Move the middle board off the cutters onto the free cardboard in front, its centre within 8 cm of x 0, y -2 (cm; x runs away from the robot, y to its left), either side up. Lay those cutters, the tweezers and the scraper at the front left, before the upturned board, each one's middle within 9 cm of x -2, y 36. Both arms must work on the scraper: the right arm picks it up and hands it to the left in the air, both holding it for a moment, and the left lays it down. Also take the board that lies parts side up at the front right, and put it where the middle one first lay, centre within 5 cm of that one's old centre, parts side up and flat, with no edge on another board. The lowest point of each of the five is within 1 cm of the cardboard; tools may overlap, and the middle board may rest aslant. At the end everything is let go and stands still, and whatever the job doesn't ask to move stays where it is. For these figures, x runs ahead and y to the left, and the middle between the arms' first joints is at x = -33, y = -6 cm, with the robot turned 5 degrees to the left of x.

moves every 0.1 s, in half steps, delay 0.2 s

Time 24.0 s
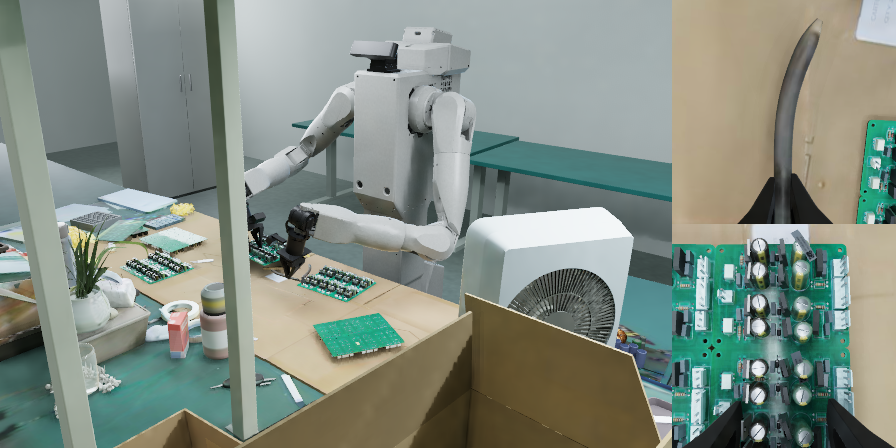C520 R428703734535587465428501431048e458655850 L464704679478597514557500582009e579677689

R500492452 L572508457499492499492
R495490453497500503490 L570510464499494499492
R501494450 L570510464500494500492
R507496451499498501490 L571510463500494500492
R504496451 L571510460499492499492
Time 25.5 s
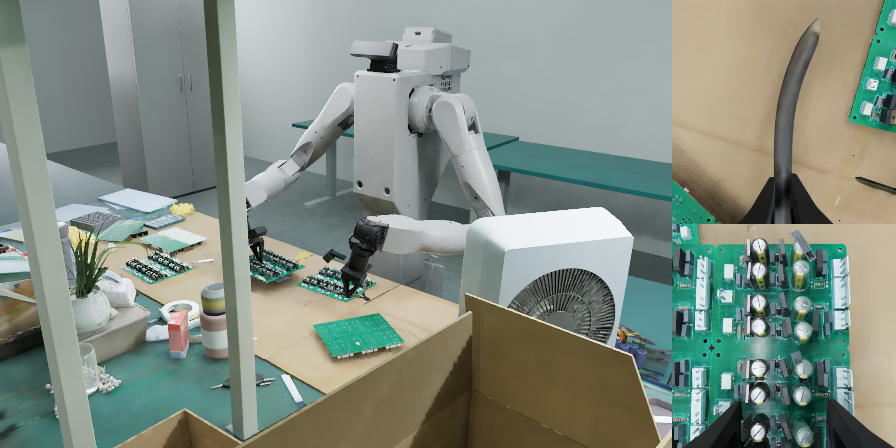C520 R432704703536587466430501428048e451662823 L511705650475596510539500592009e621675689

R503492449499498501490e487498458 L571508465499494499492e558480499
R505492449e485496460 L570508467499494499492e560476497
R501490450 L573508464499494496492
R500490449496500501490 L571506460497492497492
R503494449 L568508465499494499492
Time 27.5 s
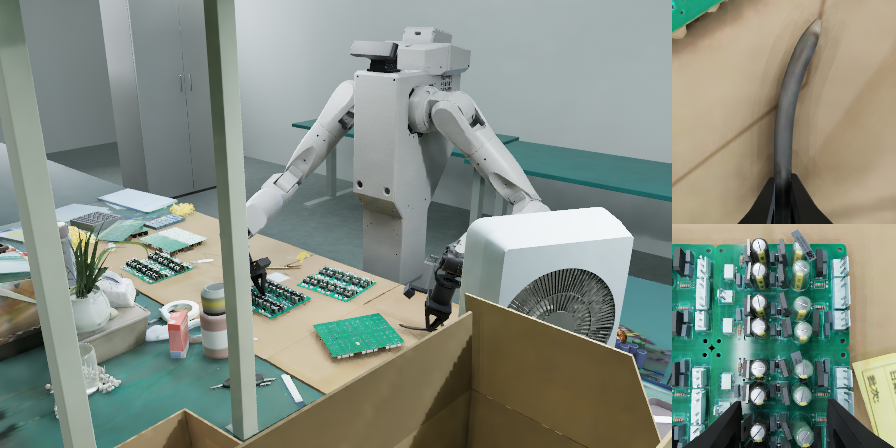C520 R438715663537587468434501425048e452664784 L565717618474596506517499598009e652662695

R497504497500500500517 L504506496497500500518
R499502496500500500517 L503502497497500500519
R499498496499500501514 L501500499499500499516
R499498496 L504500499
R499480499 L504480499
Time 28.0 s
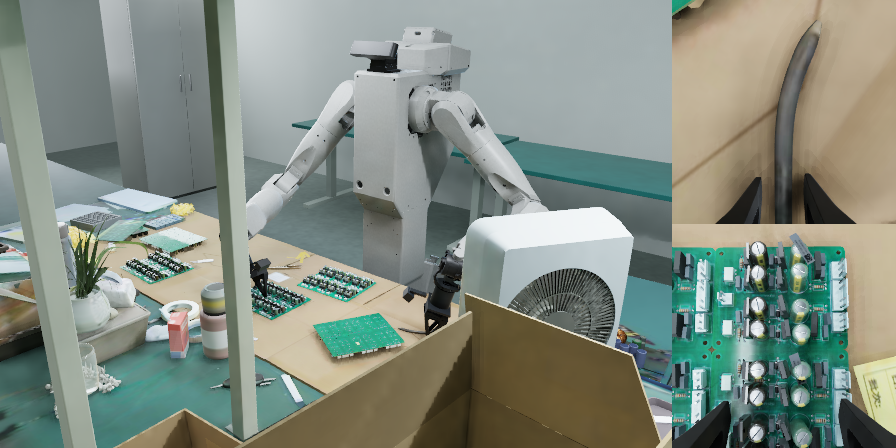C520 R438714663538587467434500424062e452664783 L565718618474596505518500598026e652663696

R497462500 L503460500
R490444507 L496444504
R477438516 L490442509
R466446525 L483450520
R466454531 L480456526
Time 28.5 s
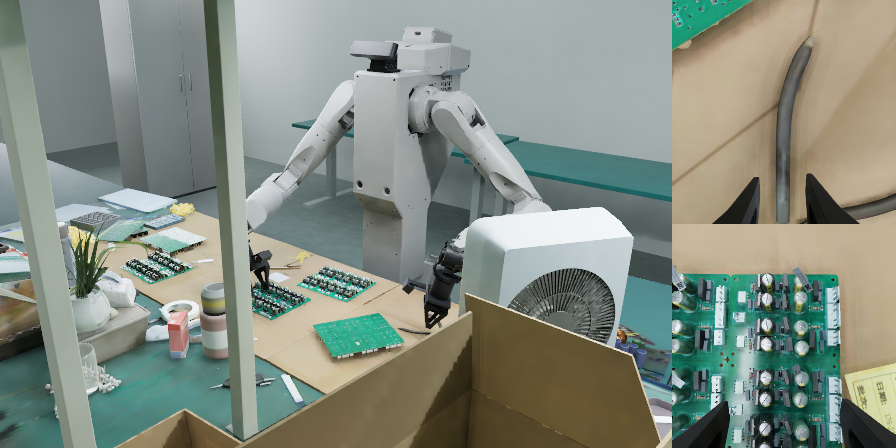C520 R439704663539586467435500424062e450663784 L563708619474596504517500599026e653661694

R479478519 L489476515e515486489
R490496509 L498494504e512488492
R496504501 L506502500
R500506500 L507504496
R500506500 L506504500
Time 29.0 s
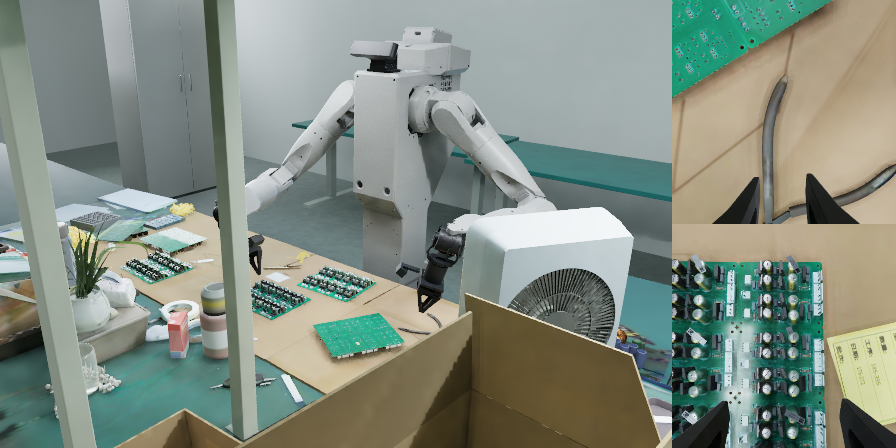C520 R434697667538586466435499424062e446660788 L560701622473596505518500598026e655659691

R500506500 L504504499
R500506500 L504504499
R500504500 L504504499
R499504501 L504504499
L504504499
L504502499
hold
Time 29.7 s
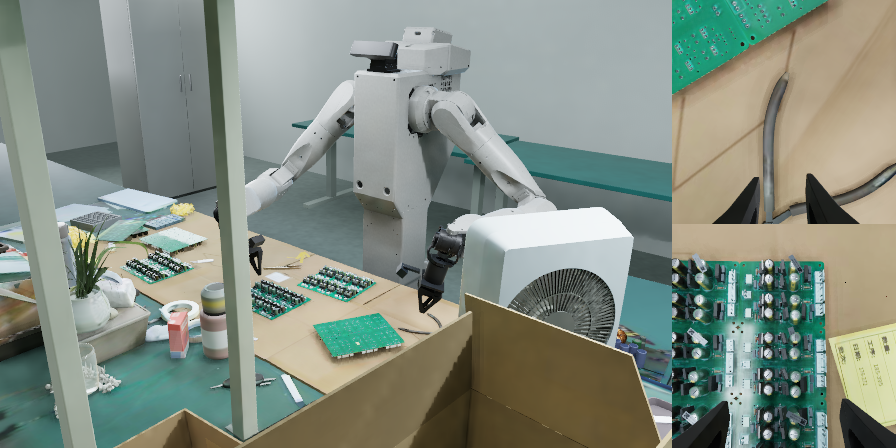C520 R434697667538586467435499424062e446661788 L560702622474596504518500598026e655658691

hold
hold
R486502518500494503479 L484500518497514500500
R473504538503488506479 L467500532496526498500
R460504555502482509489 L454498547497534497500
R449504562504482510500 L447488545496536498500
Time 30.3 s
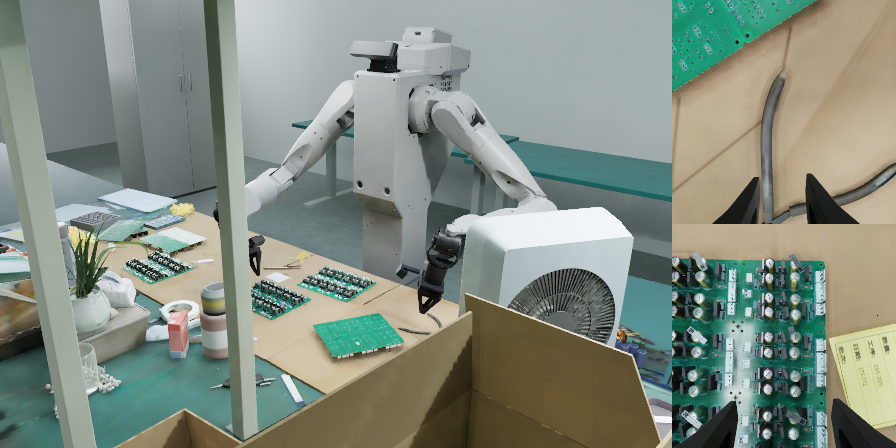C520 R433698669538587468438498422040e445659790 L559704626476597506525501597026e655658690

R447504564502482511500e459466547 L445484541494538500500e494478449
R450504564502482511500e458462549 L445486541494538500500e493474444
R449500562501480510500 L448486538494536497500
R447498561501480510500 L446484535493536498500
R452498560502482509500 L443484541494538500500
